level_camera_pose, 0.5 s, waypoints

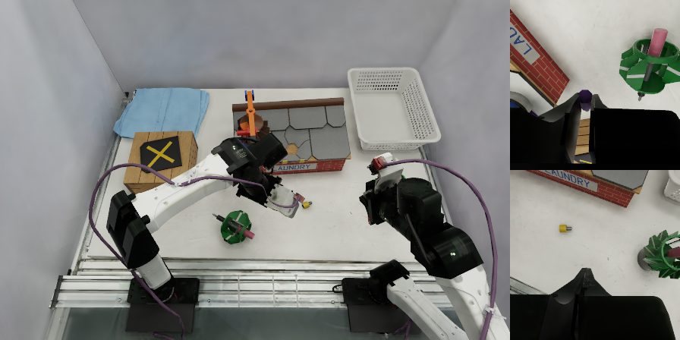R 243 714 335, -32 52 79, 92 -2 38, 0. L -24 778 387, 26 96 9, -49 21 -84, 13. Camera 958, -3 86 51, 100 4 0
R561678334468552579592498538000 L494695347526596509451521416013

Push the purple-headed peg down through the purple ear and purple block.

R561679334470551581594499535000 L484676355574565517497529404000
